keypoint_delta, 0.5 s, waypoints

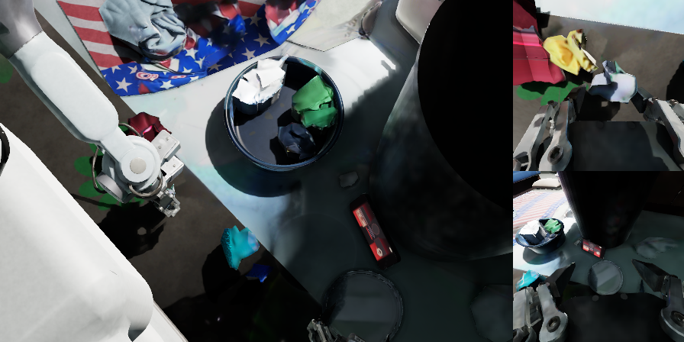R 182 1129 49, 43 60 68, 85 -2 -53, 101. L -205 1312 298, 0 100 1, 79 0 -62, 69. Camera 1352, 0 96 27, 100 0 0

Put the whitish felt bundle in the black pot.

L499504501445500542554500456
